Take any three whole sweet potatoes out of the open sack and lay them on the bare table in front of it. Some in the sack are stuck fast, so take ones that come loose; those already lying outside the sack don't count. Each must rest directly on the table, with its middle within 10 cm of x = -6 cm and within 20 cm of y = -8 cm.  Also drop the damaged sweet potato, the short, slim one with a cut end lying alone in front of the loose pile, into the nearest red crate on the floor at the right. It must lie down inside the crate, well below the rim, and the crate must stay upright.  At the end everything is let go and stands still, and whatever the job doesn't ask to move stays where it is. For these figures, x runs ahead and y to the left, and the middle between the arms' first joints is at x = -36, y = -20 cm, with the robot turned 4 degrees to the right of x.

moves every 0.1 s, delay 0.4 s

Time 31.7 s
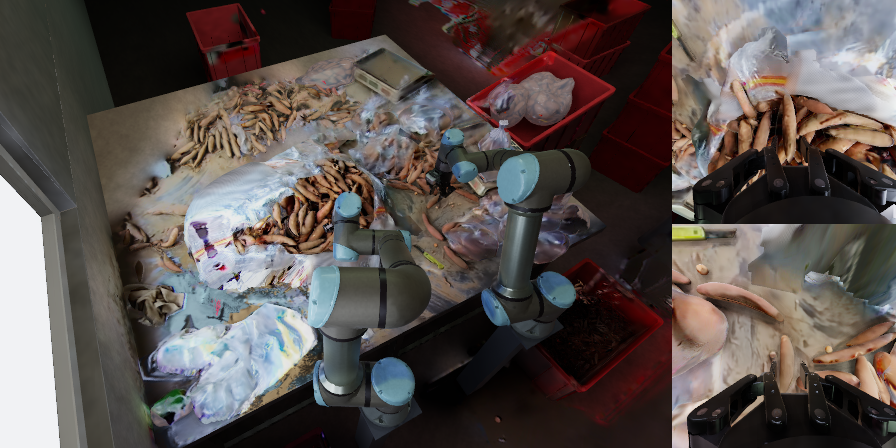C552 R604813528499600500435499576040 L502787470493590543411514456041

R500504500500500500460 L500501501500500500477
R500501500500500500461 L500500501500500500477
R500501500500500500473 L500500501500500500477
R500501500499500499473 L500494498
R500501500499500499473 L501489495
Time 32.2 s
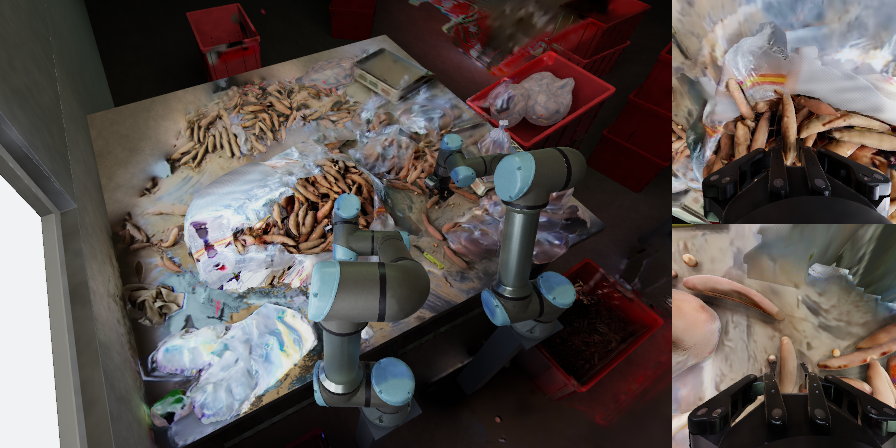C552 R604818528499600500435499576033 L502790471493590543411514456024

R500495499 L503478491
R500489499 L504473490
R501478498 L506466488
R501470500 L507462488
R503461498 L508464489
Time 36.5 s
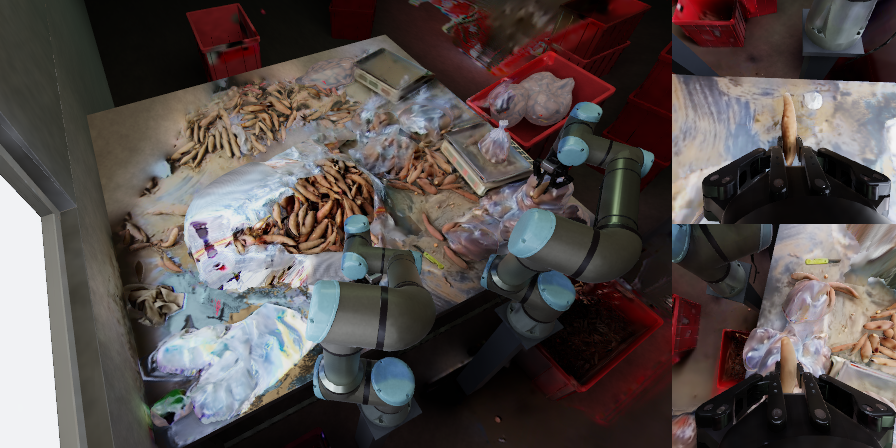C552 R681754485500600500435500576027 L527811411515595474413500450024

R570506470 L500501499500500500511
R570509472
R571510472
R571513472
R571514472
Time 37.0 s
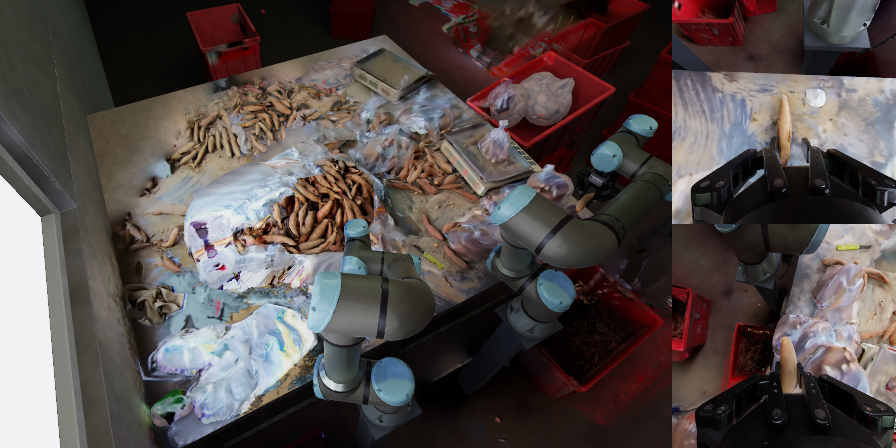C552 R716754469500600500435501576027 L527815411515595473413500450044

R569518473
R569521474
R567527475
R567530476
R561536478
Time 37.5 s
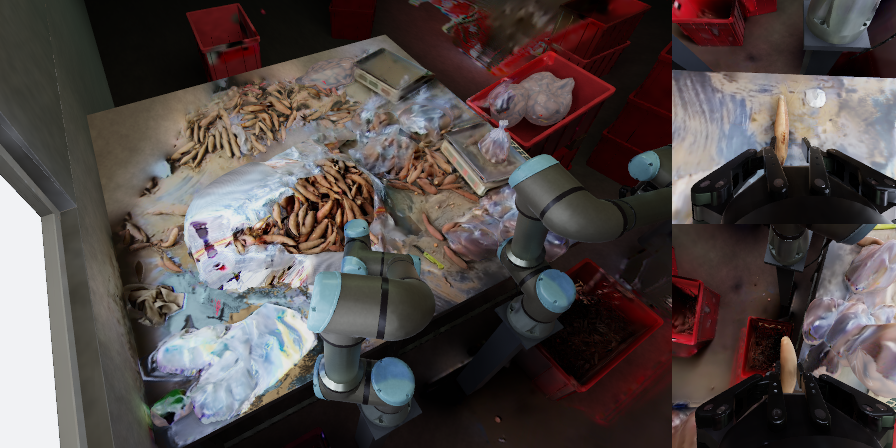C552 R744759458500600499435501576027 L527815410515595473413500450044

R557540479
R545542483
R538540486
R525535491
R518533493
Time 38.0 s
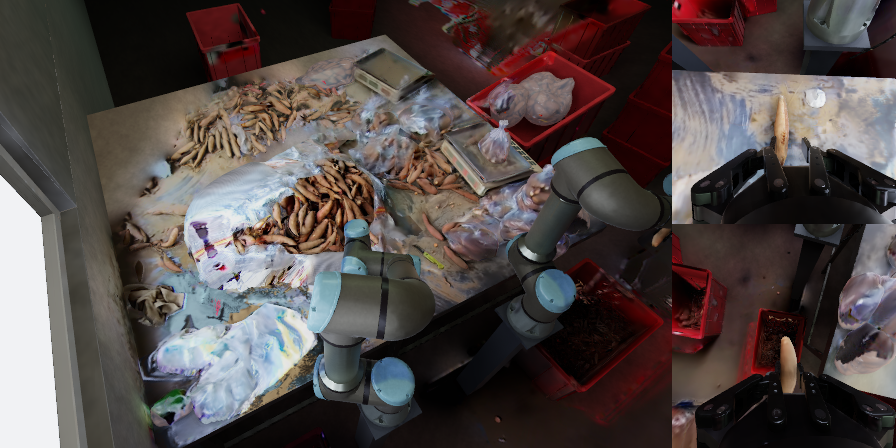C552 R776773446500600499435501576027 L527815410515595473413500450044

R508520497
R503510499
R499502501
hold
hold
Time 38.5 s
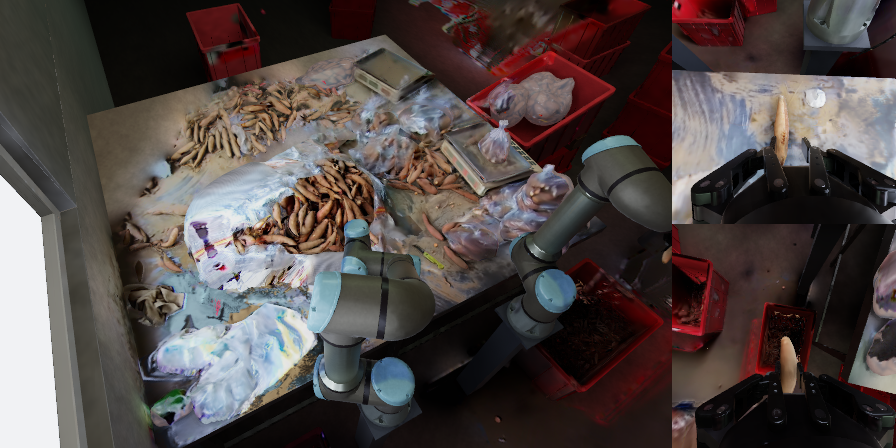C552 R788787442500600499435501576027 L527815410515595473413500450044

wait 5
R501511500 L500491500
R501522500 L499481500
R501537500 L499466502501501501500
R501543500 L498459503502503501500
R501555500 L496447508506509504500
R502562501 L493440511509515506500
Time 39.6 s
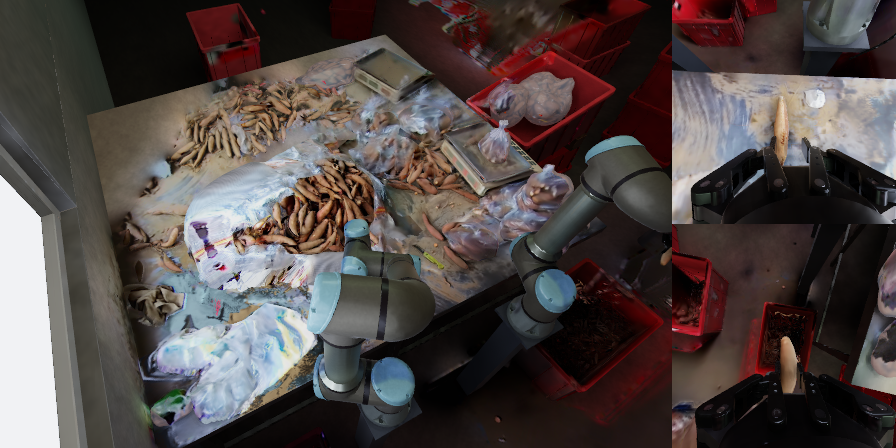C552 R788792442500600499435500576027 L527812410515595473413500450044

R501570501 L489434521513522510500
R502572501 L485434527515525511500
R501574500 L482440536517528512500
R501575500 L479446540517528512500
R501575500 L477457547517529513500
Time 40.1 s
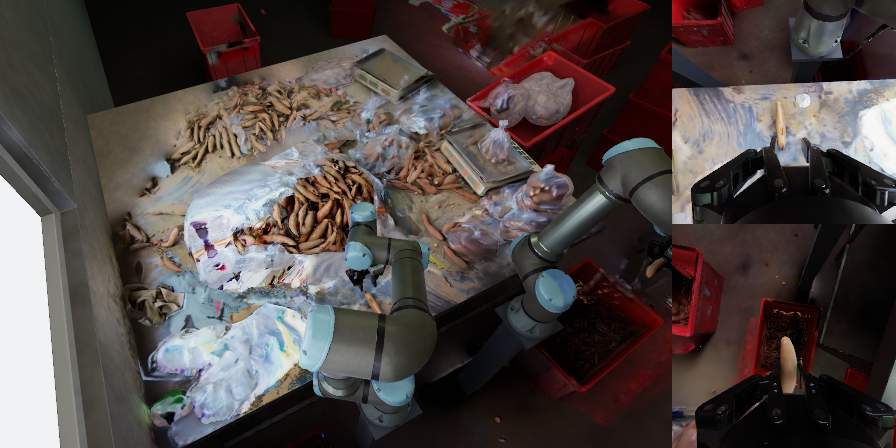C552 R789814442500600500435500576027 L525792413507598480408498462044

R501574500 L475463551517528513500
R501574500 L473472555517529513500
R501574501 L472477558517528512500
R501574501 L469487563516528512500
R501574501 L467494566516527512500
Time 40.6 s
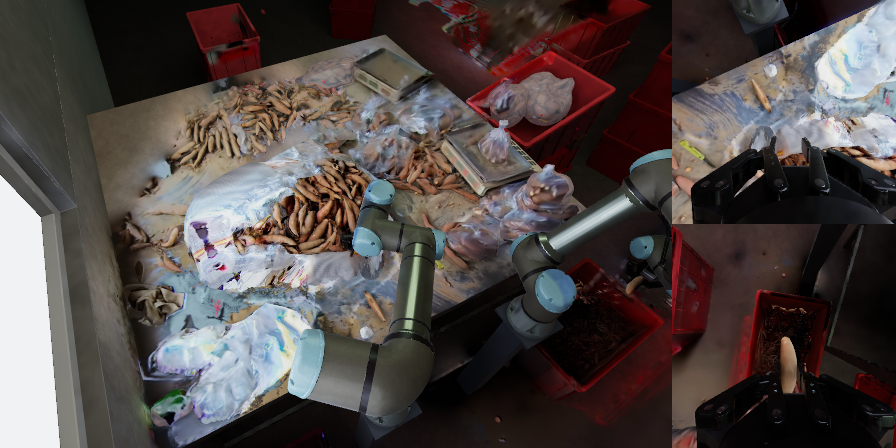C552 R790850442500600499435500576027 L515766433483598511402482506044

R501574500 L468505564513523511500
R501575500 L471511560511519509500
R501575500 L477519548506512506500
R501574500 L481520540504507503500
R501574500 L487520527
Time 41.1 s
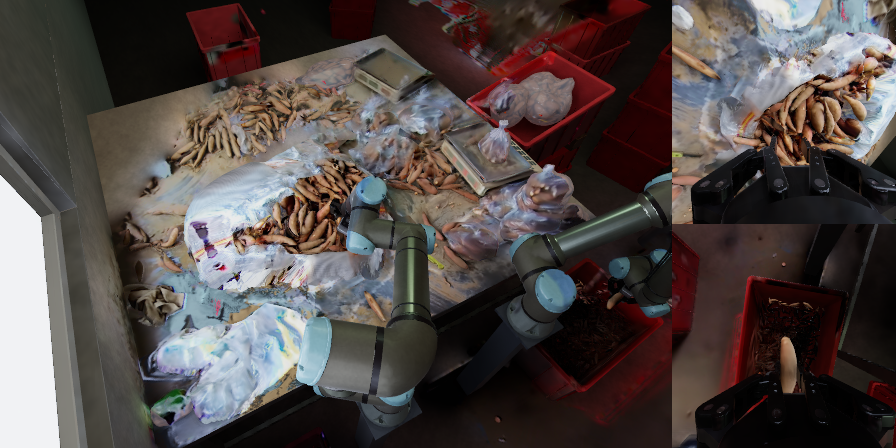C552 R790884442500600500435500576027 L502760461478587544417459538044

R500574500 L490519520
R500574500 L495511510
R500573500 L497505504
R500567500
R500561500
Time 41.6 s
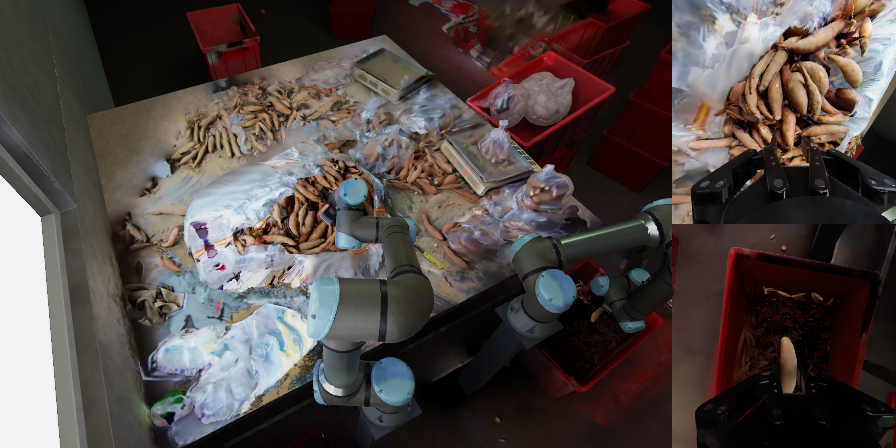C552 R790918443500600500435500576027 L494769478479583552424452545044

R500550500
R500543500
R499532500
R500525500
R500514499500500501533
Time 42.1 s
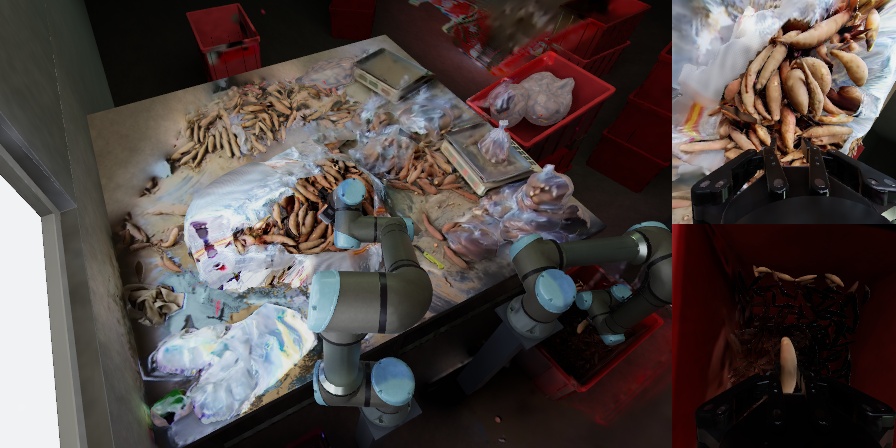C552 R790944443500600500435500576027 L494770479479583552424452545044

R500507499500500501533
R500502499500500500533
R501501500500500500525
R501500500500500500513
hold
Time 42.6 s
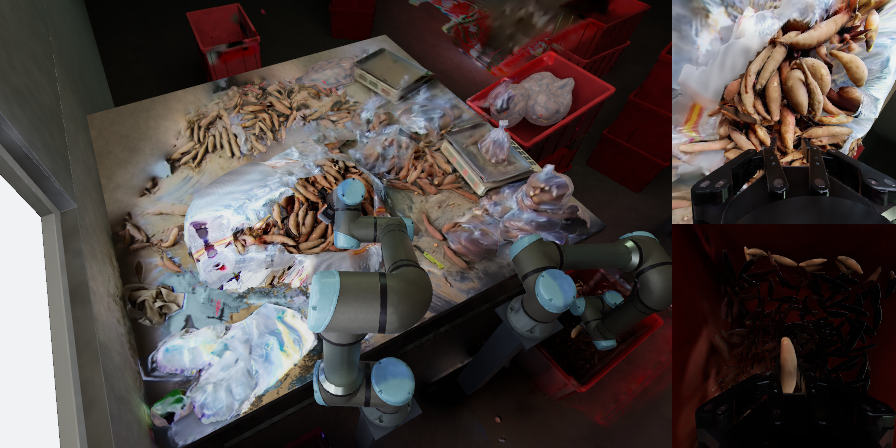C552 R790957443500600500435500576032 L494770479479583552424452545044

hold
hold
hold
R501488500 L499507505
R501477500 L497514509
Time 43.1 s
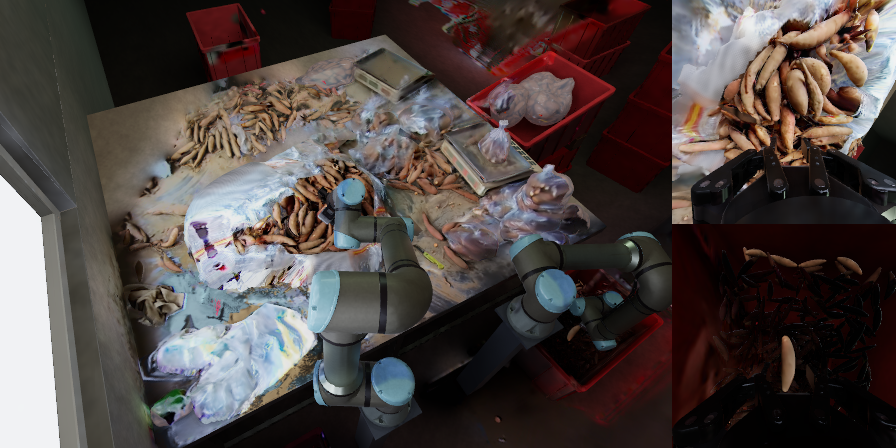C552 R790957443499600500435500576061 L494770479479583552424452545044

R500461500 L495521514
R501454500 L494522514
R501442500 L495520513
R501436500 L496517511
R500437500 L497512508
R500443500 L497509507
R500455500 L498505504500500501460
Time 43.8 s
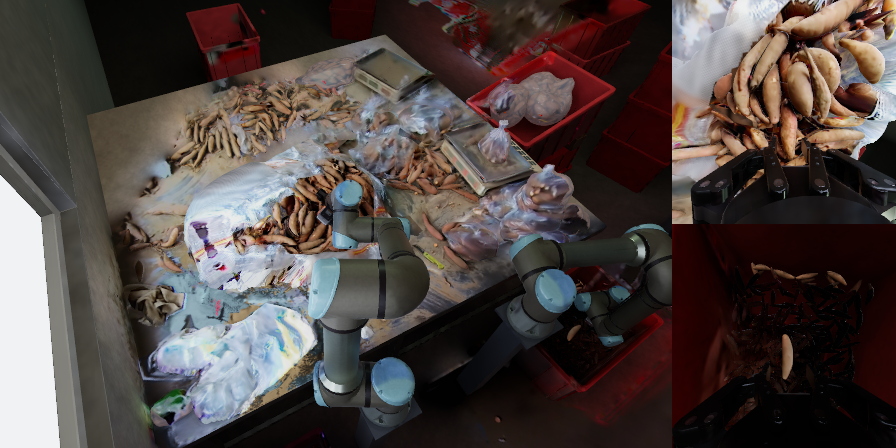C552 R790941443499600500435500576061 L492778484479583552424453545044

R500463500 L499503502500500501460
R500480500 L500501501500500501460
R500492500 L501500500500500500470
L501500500500500500470
L501500500500500500470
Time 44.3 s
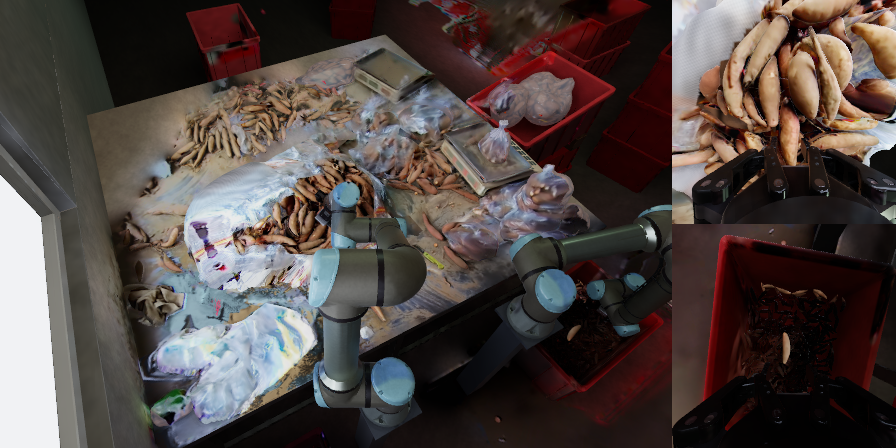C552 R790918443499600500435500576061 L490782486478583552424452545036

L502495497
L504489494
L506480489
L506474487
L507467485
L508463485
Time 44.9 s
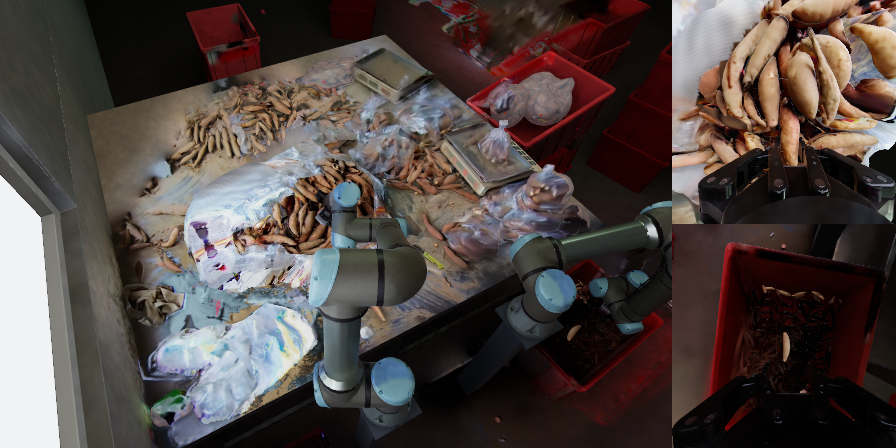C552 R790914443499600500435500576061 L491780486478583552425452545031

L508465488
L506468492
L503482497
L501491499
hold
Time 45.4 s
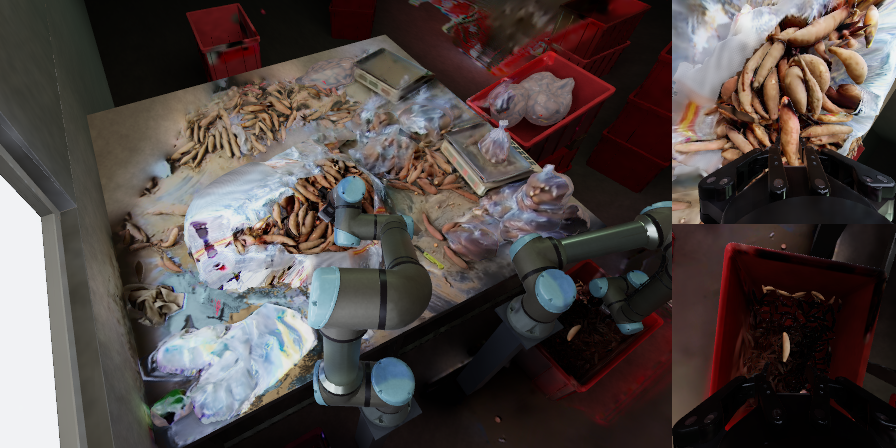C552 R790915443499600500435500576061 L494767480478583551425452545031

hold
L507499491499498499490
L515498482498495498490
L526498469496491495490
L530498464495488494490
L538500455492482491490
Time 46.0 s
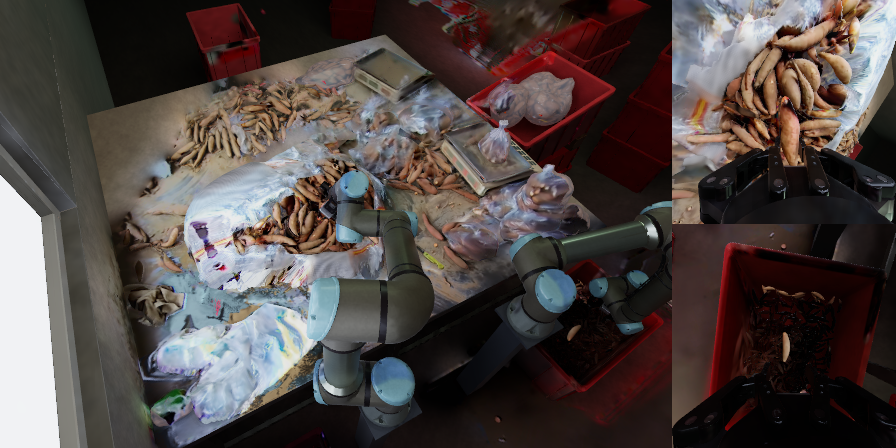C552 R790915443499600500435500576061 L495762478478583551424452545031

L543502450490478490490
L547506447488473488490
L547509447488472487490
L547514449487471486490
L547517450487471486490
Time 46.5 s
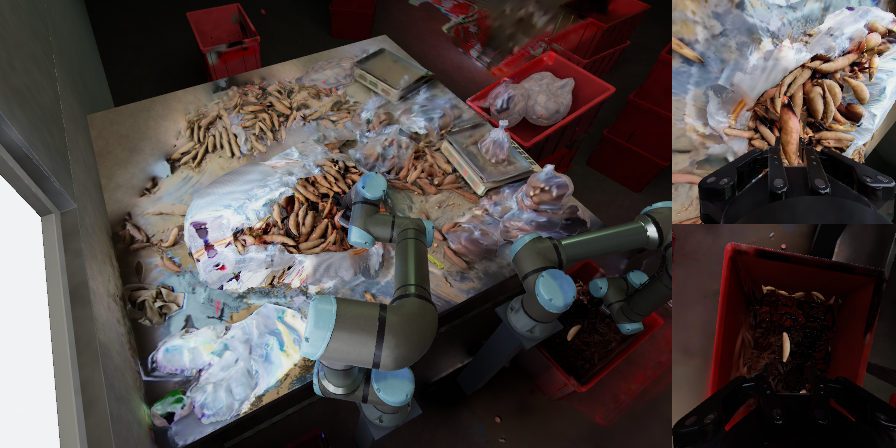C552 R790915443499600500435500576061 L508762464477589540413463533031

L546527452487471486490
L545533454487471487490
L540548458487472487490
L537555463488474488490
L527565472491480491490
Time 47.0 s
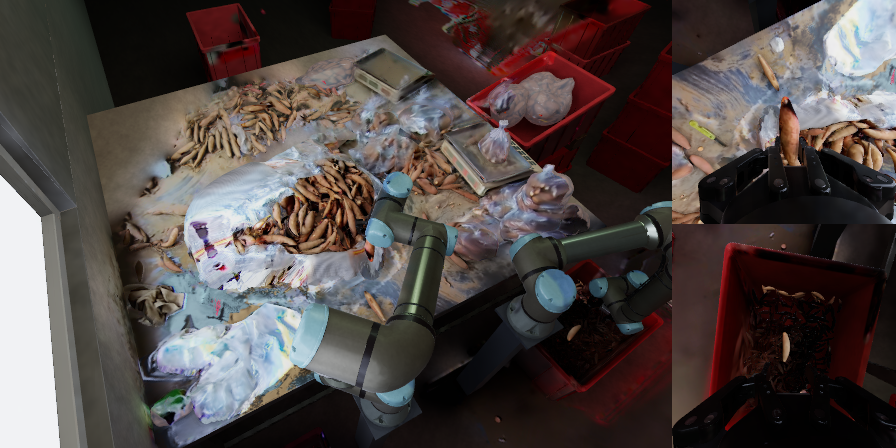C552 R790915443499600500435500576061 L531769438487599510401488492031

L521566479493486493490
L511563488496493497490
L507557493498497498490
L502546497
L501540498
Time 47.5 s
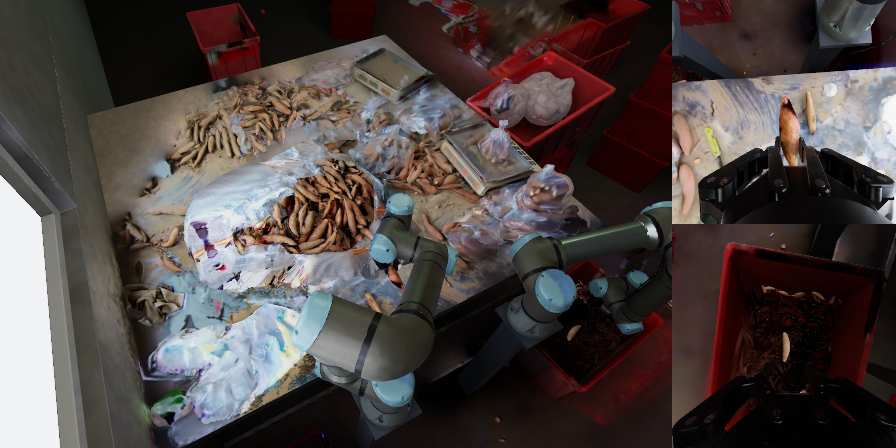C552 R790915443499600500435500576061 L546794423503600492409499458031

L501527499
L501520499
L500509499500500500520
L500506499500500500520
L500502498500500500520
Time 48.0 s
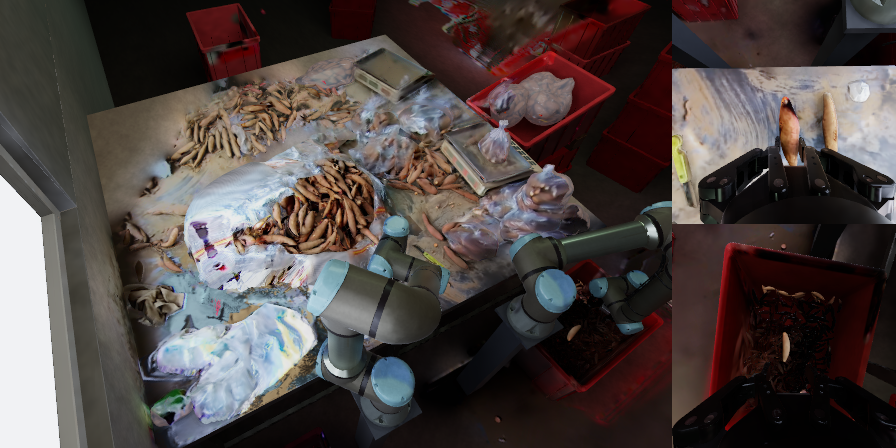C552 R790915443499600500435500576061 L548813421505599490410500455031

L500501499500500500512
hold
hold
hold
L500491500
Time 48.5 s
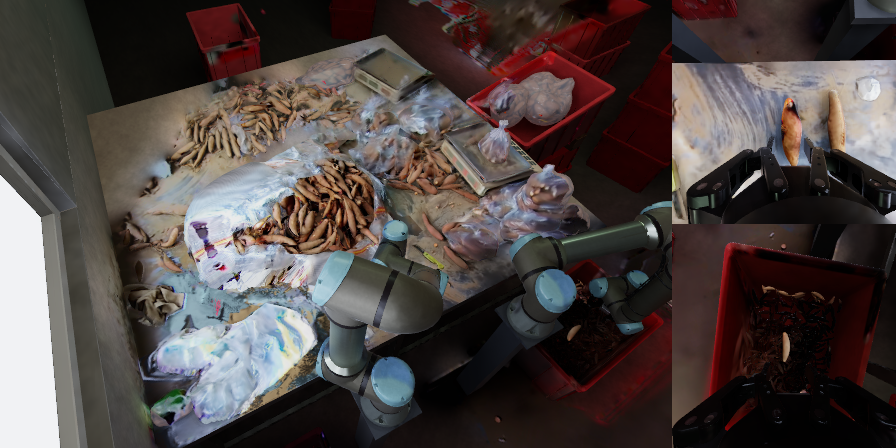C552 R790915443499600500435500576061 L548817421505599490410500455051

L500482500
L500467502
L499461503
L497449509501497501493
L496444513502495502493
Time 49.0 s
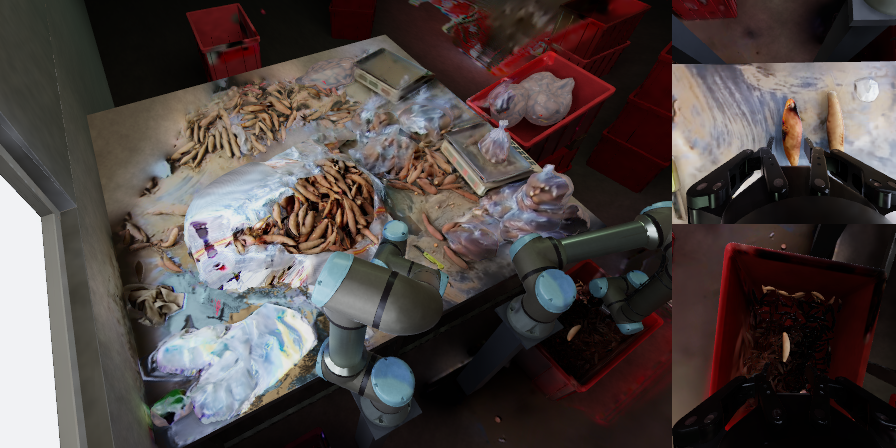C552 R790915443499600500435500576061 L548816421505599490410500455051

L493436524503492503493
L492436531504492503500
L489439543504490503500
L488445548504489503500
L486453557504488504500
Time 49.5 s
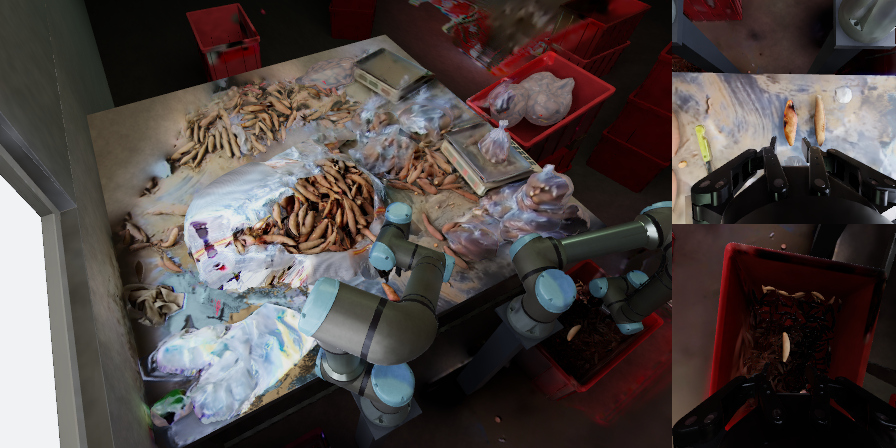C552 R790915443499600500435500576061 L547795424504600492412499452044

L485458560504487505500
L484466565505487505500
L484470567505487504500
L484478570505487504500
L484481571504487504500
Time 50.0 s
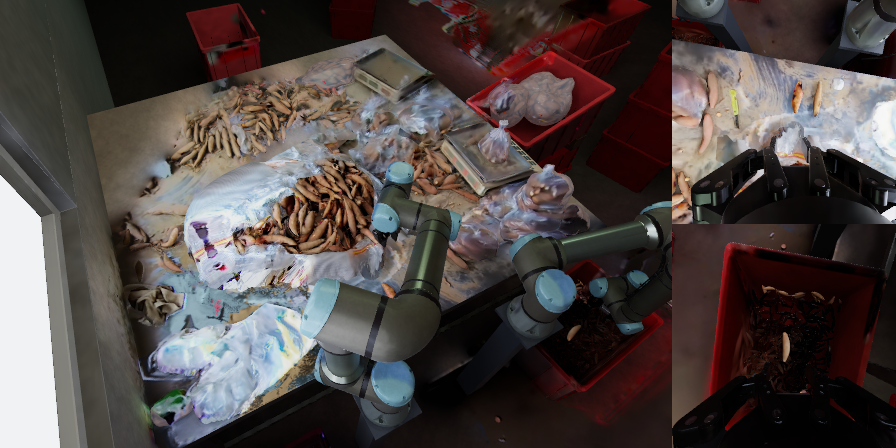C552 R790915443499600500435500576061 L541768448498600499422498437044

L483488572504488504500
L483490573504489504500
L483497573504490504500
L483502573503490504500
L483509567502492503500
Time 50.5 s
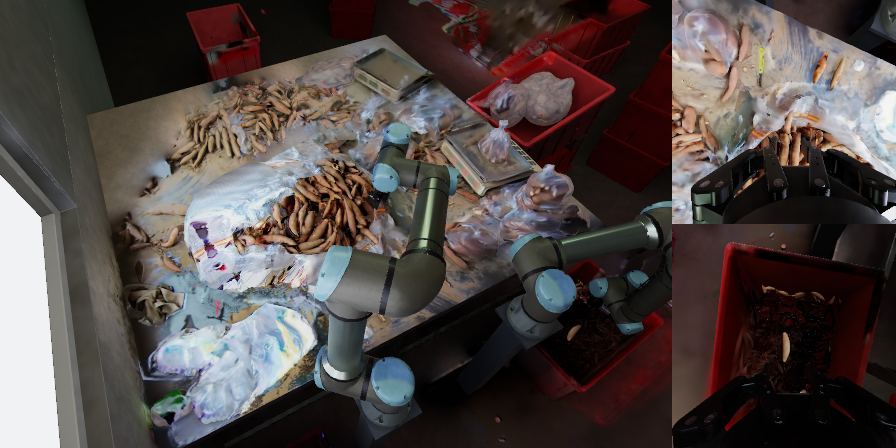C552 R790915443499600500435500576061 L534757479492600505437499423044

L484513561502493502500
L486520547501496501500
L488523539
L491524524
L493522516
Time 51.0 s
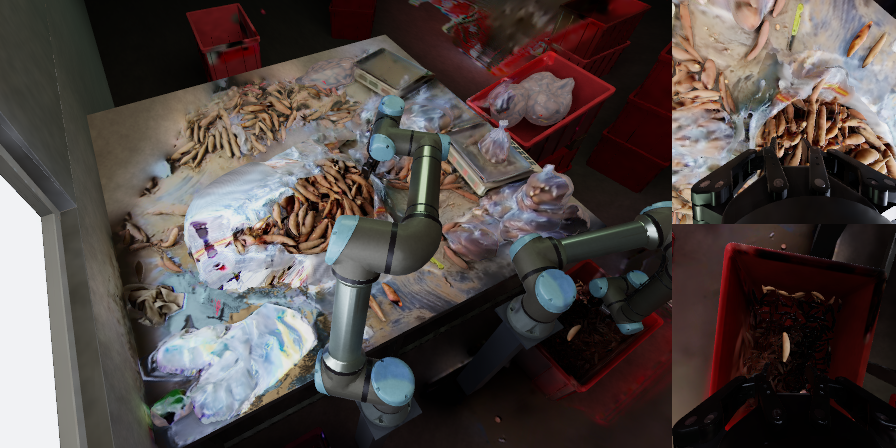C552 R790915443499600500435500576061 L527758510485599509448500415044

L496514505
L498507502
hold
hold
hold
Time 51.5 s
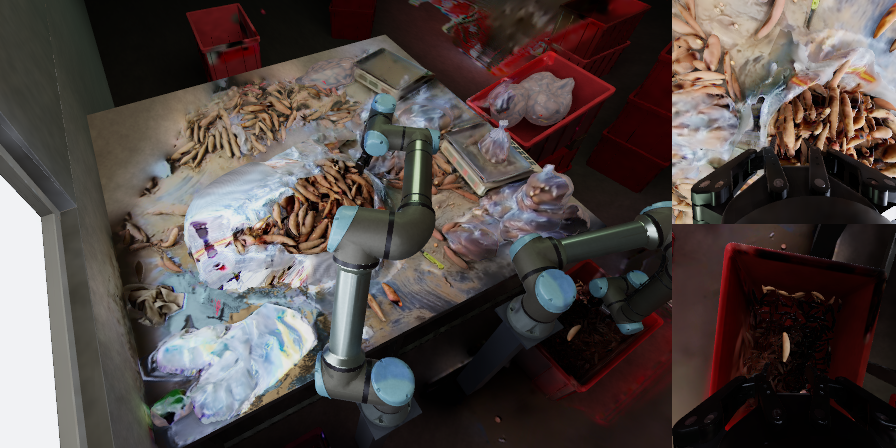C552 R790915443499600500435500576061 L524767521485598509449500414044

L498509501
L496518501
L495527502
L495529501500501499500
L496526502
L496523501
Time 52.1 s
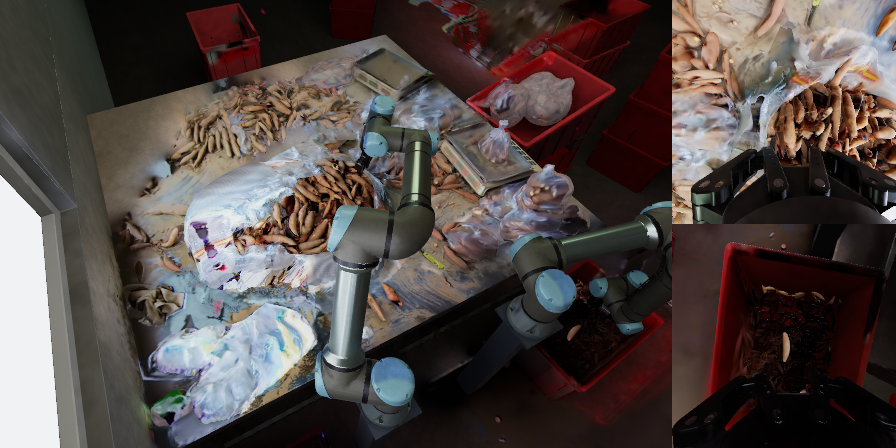C552 R790915443499600500435500576061 L523769522485598509449500414044

L497517502
L497514501
L499508500500500500460
L499505500500500500460
L500502500500500500460
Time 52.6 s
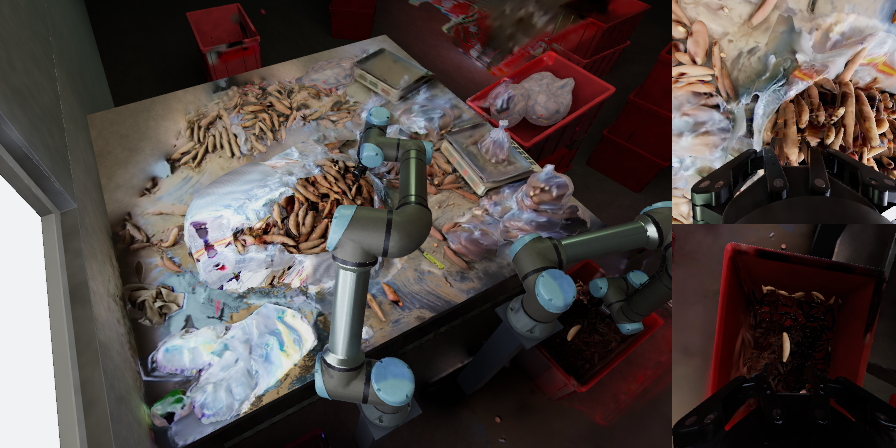C552 R790915443499600500435500576061 L521780522486599509449500414044

L500500501500500500471
L500500500500500500471
L500501500500500500471
L501495499
L502488499
